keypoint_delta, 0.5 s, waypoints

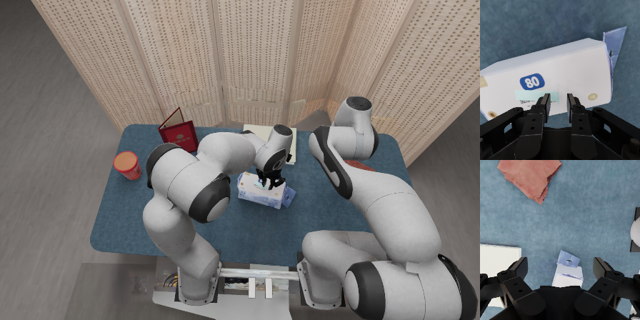R 319 887 522, 0 100 1, -5 1 -100, 85. L 99 1067 515, -11 98 -18, 85 0 -53, 23. Camera 1193, -2 86 52, 100 2 0

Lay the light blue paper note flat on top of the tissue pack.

L499497499510499493488499507
